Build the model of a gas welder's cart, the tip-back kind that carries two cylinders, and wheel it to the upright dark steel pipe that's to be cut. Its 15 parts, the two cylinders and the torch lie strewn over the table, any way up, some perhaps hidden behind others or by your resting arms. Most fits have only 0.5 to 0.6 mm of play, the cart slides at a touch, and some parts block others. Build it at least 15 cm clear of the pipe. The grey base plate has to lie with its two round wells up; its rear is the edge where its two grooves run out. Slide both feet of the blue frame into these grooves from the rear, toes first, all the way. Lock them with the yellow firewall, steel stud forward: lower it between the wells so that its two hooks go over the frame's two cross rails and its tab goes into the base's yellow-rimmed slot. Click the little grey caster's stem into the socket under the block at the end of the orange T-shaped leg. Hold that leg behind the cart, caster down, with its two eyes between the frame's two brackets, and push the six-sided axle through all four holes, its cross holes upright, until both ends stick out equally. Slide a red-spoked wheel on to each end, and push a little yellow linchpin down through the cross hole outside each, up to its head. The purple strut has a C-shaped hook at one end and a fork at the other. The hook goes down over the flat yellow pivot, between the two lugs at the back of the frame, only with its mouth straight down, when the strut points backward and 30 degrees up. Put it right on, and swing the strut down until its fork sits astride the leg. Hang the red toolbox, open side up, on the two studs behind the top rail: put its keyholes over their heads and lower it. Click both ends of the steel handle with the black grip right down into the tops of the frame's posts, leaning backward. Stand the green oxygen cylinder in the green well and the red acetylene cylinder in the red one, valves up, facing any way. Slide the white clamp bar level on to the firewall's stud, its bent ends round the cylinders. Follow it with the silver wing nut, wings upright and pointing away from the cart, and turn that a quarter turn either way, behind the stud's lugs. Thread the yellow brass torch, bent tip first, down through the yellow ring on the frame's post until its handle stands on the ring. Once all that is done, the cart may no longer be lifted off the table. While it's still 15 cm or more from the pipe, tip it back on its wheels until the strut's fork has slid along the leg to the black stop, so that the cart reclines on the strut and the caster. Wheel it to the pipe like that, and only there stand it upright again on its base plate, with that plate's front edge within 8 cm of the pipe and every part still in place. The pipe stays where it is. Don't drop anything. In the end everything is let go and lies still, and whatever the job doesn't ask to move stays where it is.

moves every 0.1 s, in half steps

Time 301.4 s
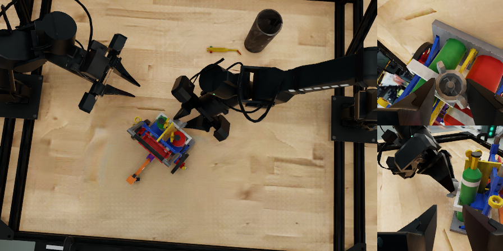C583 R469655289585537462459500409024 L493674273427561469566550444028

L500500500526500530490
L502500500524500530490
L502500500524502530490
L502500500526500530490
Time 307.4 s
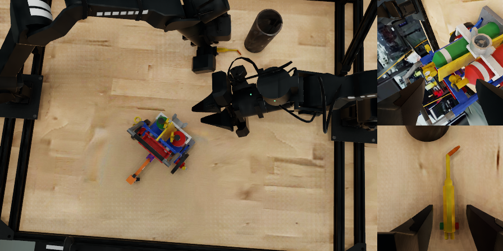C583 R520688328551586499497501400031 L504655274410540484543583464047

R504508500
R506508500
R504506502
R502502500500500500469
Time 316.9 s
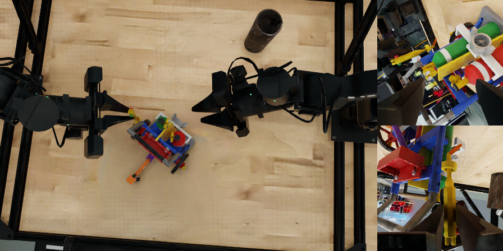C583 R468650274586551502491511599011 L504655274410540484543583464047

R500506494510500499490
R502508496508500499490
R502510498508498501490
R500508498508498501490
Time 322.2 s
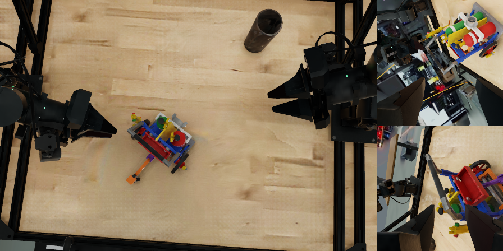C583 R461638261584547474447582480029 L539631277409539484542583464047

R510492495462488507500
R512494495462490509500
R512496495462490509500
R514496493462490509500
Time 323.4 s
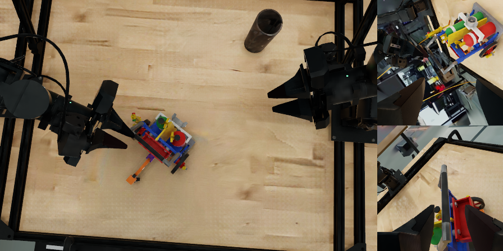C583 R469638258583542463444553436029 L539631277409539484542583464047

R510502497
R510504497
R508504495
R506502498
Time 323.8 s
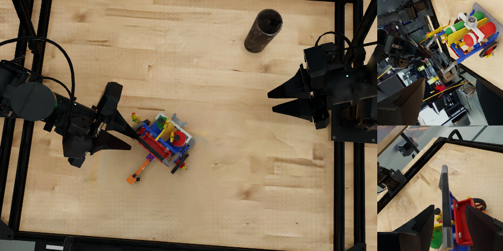C583 R471639257583542463444553436029 L539631277409539484542583464047

hold
hold
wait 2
R514506495
R523510490
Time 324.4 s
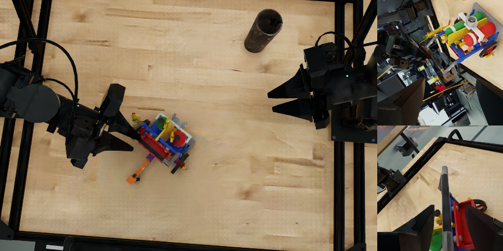C583 R473639256583542463444553436029 L539631277409539484542583464047

R524510492
R520506495
R518506495
R516504495
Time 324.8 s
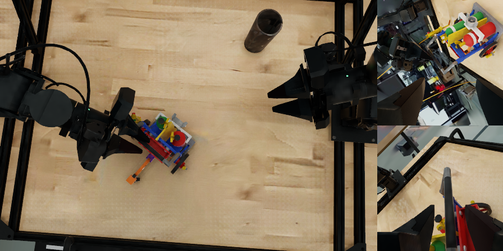C583 R477641255583542464445553435029 L539631277409539484542583464047

R512506495
R506504498
R506502498
R508502497
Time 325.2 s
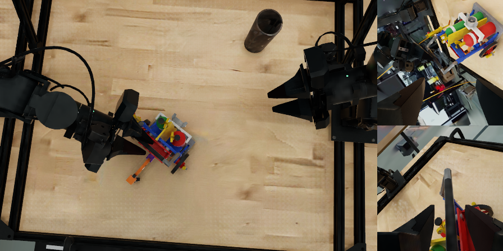C583 R479642254583542464445553435029 L539631277409539484542583464047

R508504497
R508504497
R508502497
R504500498498500500471
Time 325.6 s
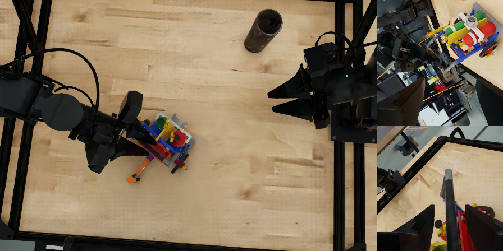C583 R480643254583542464445553435023 L539631277409539484542583464047

R500498498498500500471
R500502500500500500484
R500502502500500500492
R500500502500500500492
R500502500500500500492
R500502500
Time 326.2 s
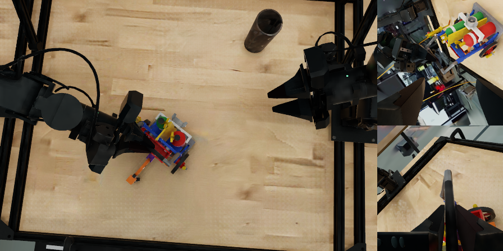C583 R480642254583542463445552435009 L539631277409539484542583464047

R498500500
hold
hold
R489502487510500493492
R476506474517500485492
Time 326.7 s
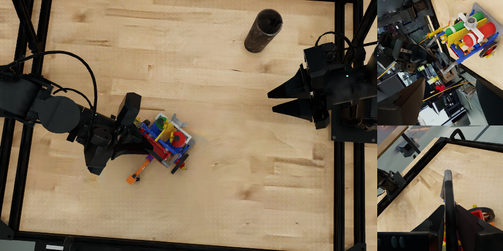C583 R479642253584541464446554436009 L539631277409539484542583464047

R468512464525498478492
R465514460528498476492
R465518460530498476492
R465522462528498476492
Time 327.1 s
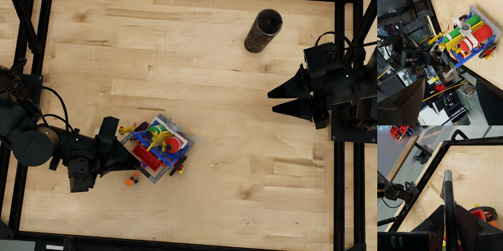C583 R472645244591531472458576450009 L539631277409539484542583464047

R468526466528498476492
R470528468529498478492
R483522481519498487492
R485518485515498489492
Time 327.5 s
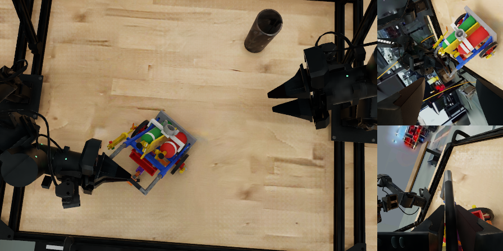C583 R467650238594523476469588464009 L539631277409539484542583464047

R487518487515498487492
R485520483515500487492
R489516489513498489492
R494508494508498495492
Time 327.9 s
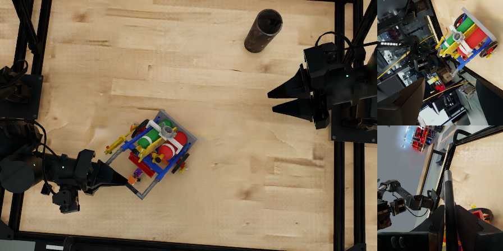C583 R465653236596518478477593472009 L539631277409539484542583464047

R494508494506500496492
R496506494506500496492
R494508494508500495492
R496506494506500496492
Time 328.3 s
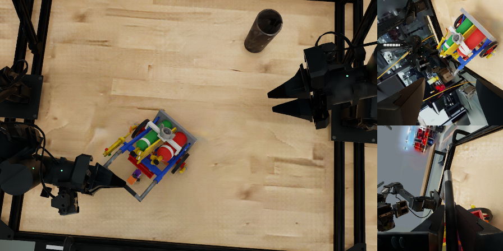C583 R464655234596515479480595477009 L539631277409539484542583464047

R496508496506498494492
R496508494506498496492
R494508494504500496492
R496504498
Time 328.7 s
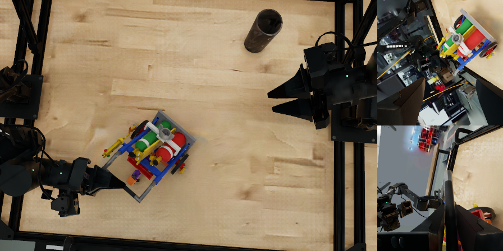C583 R463655234597512480483596479010 L539631277409539484542583464047

hold
hold
hold
R509502511
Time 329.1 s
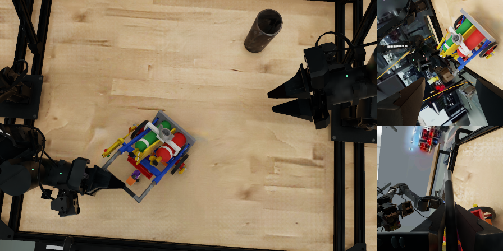C583 R463656234597512480484597480010 L539631277409539484542583464047

R517500521502502500492
R531502538
R539502549502502500492
R546500555
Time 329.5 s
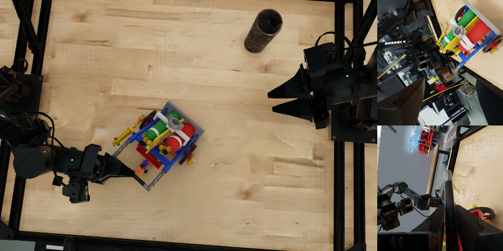C583 R469656241597512478483597480010 L539631277409539484542583464047

R546498557502502500492
R548498557
R548500557502502498492
R548498555
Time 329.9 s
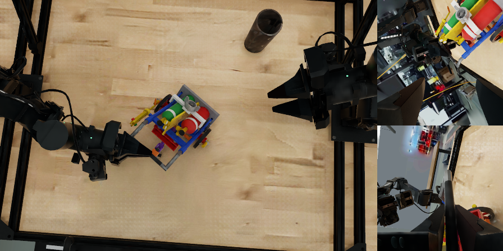C583 R479656253596513477483597481010 L539631277409539484542583464047

R548498555
R550498555
R550498555
R552498555502500498492
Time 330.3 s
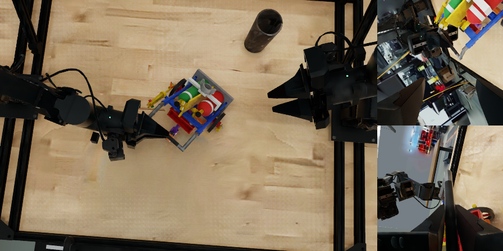C583 R488656264596512477483596480010 L539631277409539484542583464047

R552498555
R548498553
R541498547
R530498534
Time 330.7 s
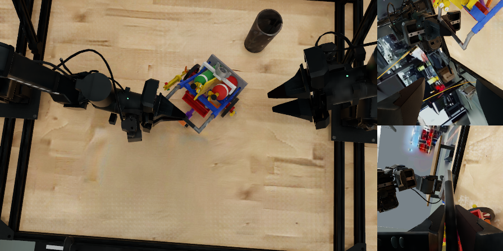C583 R497656274596512477483597480010 L539631277409539484542583464047

R526496526502500500492
R522498523
R520498523
R515498517
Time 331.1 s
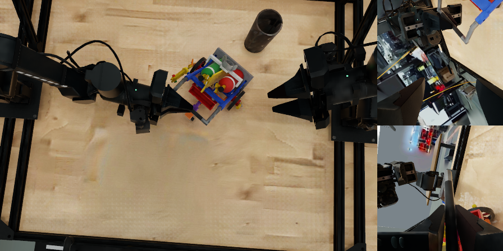C583 R501656278596513477483596480010 L539631277409539484542583464047

R513498513
R511498511
R509498509
R507500508
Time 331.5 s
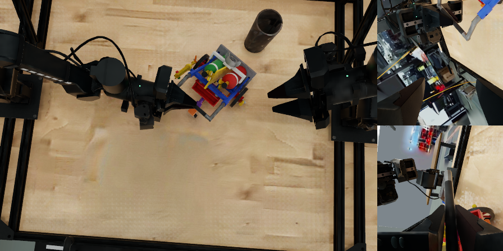C583 R503656280596513477483596480010 L539631277409539484542583464047

R507500510
R509500509
R509500509
R506498506
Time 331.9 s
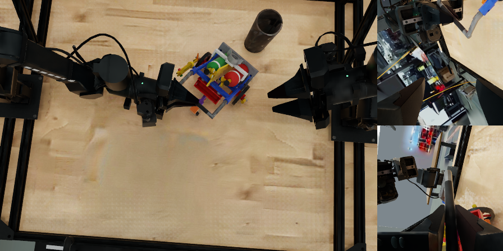C583 R504656281596512477483597480010 L539631277409539484542583464047

R502498504
hold
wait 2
R507488508493500509492
R515480515483502517492
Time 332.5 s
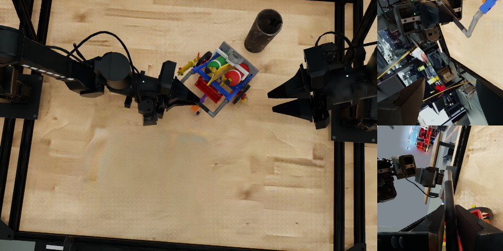C583 R505656282596514476481596479010 L539631277409539484542583464047

R522468523477502520492
R522470525475500522492
R522472523473500522492
R522474525474500524492
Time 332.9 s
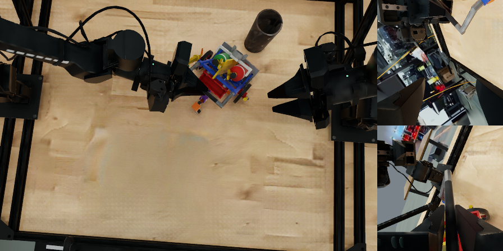C583 R510650287593526473465585461010 L539631277409539484542583464047

R524474524474502524492
R524476526474502524492
R524480528474502524492
R524482526474500524492
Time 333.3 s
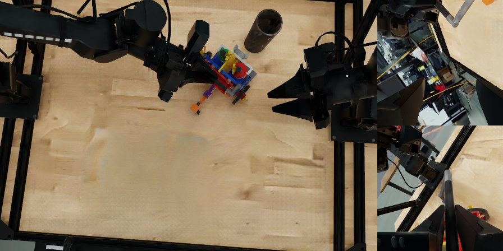C583 R514646292588535467453571448010 L539631277409539484542583464047

R524486526474500524492
R524488524475500522492
R515494517483502515492
R513496513489502511492
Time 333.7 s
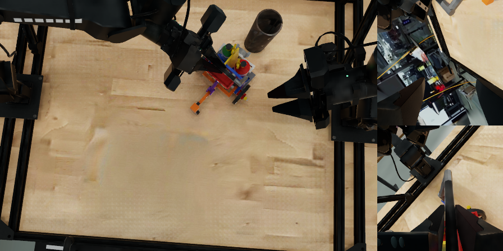C583 R518643297583541462444555438010 L539631277409539484542583464047

R513498511489500509491
R513496511489500509492
R509498509491500509492
R507498508492500507492
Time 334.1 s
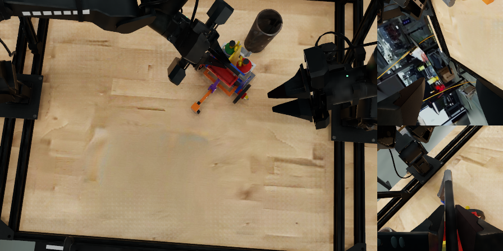C583 R521643300580543459441546434010 L539631277409539484542583464047

R506498506494502504492
R507498508494502504492
R506498506494500504492
R506500506494500504492
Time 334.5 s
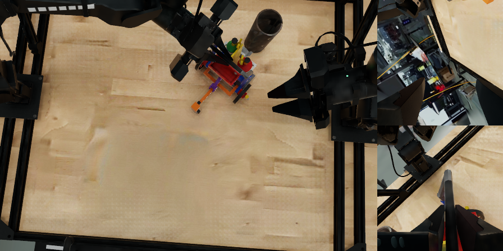C583 R522642301579544457439543433010 L539631277409539484542583464047

R504500504
hold
hold
hold
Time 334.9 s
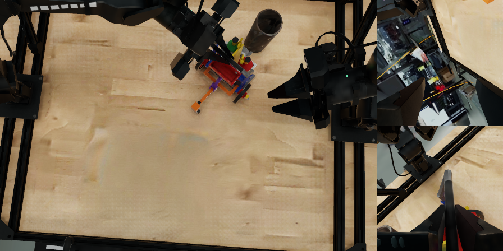C583 R522642302578544456439541432010 L539631277409539484542583464047

R500500500500500502521
R500498500500500500521
R500498498500500500516
hold
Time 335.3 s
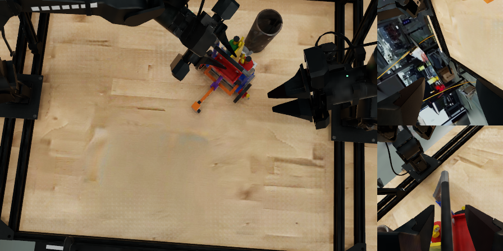C583 R522643301578545456438540432029 L539631277409539484542583464047

hold
hold
hold
R487492509
R471484516
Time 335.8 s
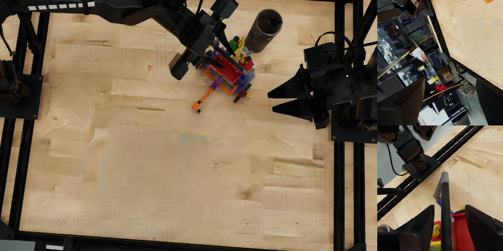C583 R521641302578545456439540432029 L539631277409539484542583464047

R458468525
R452450525
R453446523
R459448521
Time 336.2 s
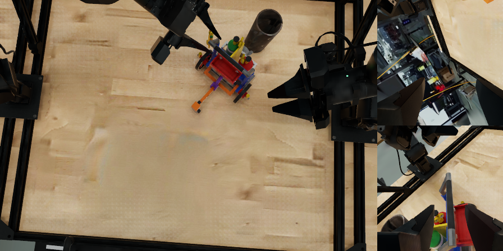C583 R512632307578545456439540432029 L539631277409539484542583464047

R469458516
R477466514
R488482507
R496494502
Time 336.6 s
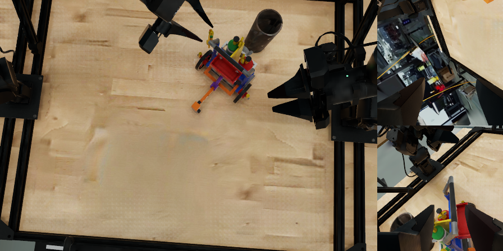C583 R508626310578544456439540432029 L539631277409539484542583464047

hold
hold
hold
hold
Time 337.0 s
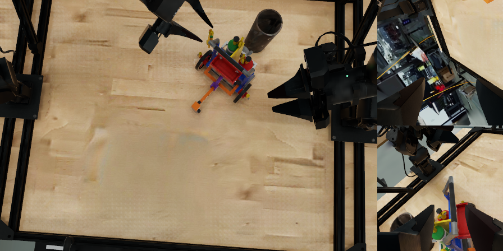C583 R508626310578545456439540432029 L539631277409539484542583464047

hold
hold
hold
hold
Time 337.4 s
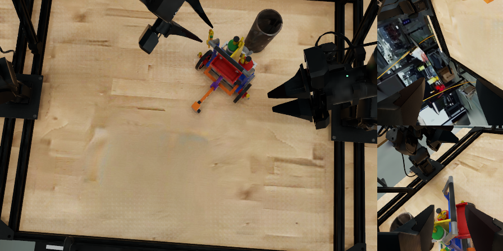C583 R508626310578545456439540432029 L539631277409539484542583464047

hold
hold
hold
hold
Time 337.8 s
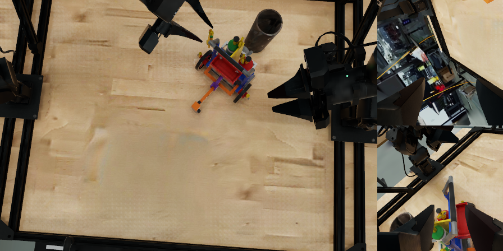C583 R508626310578545456439540432029 L539631277409539484542583464047

done
